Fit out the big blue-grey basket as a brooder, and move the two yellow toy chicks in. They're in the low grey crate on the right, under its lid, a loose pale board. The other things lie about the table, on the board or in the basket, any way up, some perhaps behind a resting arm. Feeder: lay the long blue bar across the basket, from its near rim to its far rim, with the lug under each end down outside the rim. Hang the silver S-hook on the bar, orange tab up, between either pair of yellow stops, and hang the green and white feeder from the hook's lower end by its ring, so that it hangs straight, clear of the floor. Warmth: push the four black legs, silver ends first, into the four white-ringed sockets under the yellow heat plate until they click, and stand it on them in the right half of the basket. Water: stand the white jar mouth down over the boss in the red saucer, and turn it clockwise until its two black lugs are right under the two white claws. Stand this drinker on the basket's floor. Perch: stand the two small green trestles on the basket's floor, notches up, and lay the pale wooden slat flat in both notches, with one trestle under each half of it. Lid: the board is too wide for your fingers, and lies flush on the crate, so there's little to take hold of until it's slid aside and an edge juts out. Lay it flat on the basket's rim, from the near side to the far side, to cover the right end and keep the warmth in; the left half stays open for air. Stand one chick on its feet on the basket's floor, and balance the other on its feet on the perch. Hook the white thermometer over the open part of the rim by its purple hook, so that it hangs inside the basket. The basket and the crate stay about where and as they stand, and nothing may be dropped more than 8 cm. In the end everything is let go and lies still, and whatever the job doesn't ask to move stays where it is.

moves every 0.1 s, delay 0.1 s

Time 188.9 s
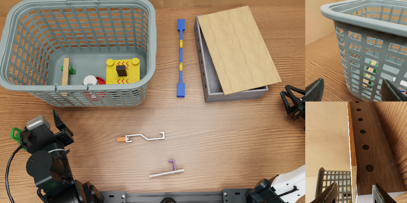C570 R600702333444510582504600491037 L416667302457518588590497544060

hold
hold
R500499506501500499500
R499499511
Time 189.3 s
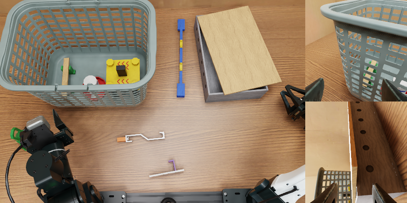C570 R600701333444509582506600493037 L416667302457518588590497544060

R494500519500500500500
R491502524498501503500
R489504525496502505500
R490506523493503507500
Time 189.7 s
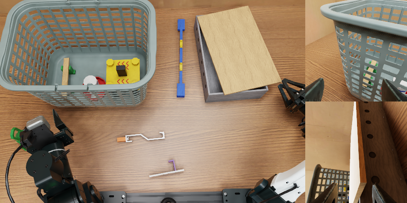C570 R597700339442507581513599500037 L416667302457518588590497544060

R494506518493504506500
R497504514496504504500
R499505506496504503500
R499508500495504505500
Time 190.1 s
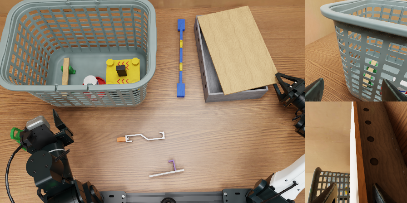C570 R593701344441508581509600497037 L416667302457518588590497544060

R500507498495504504500
R499506498495503504500
R499506498495503504500
R499505498496502503500
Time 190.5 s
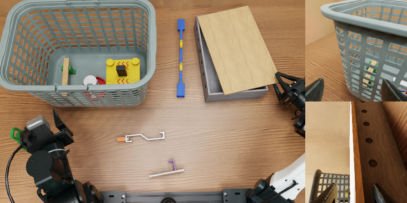C570 R594701345442508581508600495037 L416667302457518588590497544060

R499505498497502503500
R499504498497502503500
R498504497497502502500
R498505497497502502500
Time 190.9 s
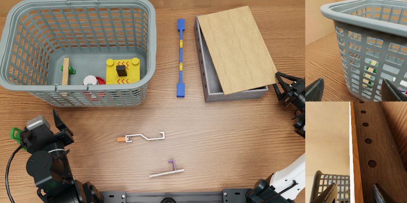C570 R594702345443509582507600494037 L416667302457518588590497544060

R499503498
hold
hold
hold
